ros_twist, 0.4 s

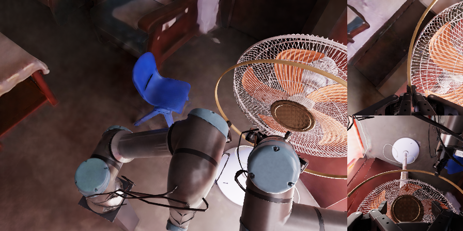R 238 -185 1074, 62 -15 -77, 22 97 -1, 88. L 419 -43 810, 97 -23 3, -19 -71 67, 3. Camera -142 -61 1676, 49 23 -84, 42 -91 0

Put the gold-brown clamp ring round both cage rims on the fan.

right_twist: {linear: {x: 0.000, y: 0.000, z: 0.000}, angular: {x: 0.00, y: 0.00, z: 0.00}}
right_gripper: {position: 0.088}
left_twist: {linear: {x: 0.046, y: -0.009, z: 0.001}, angular: {x: 0.00, y: -0.01, z: 0.00}}
left_gripper: {position: 0.000}
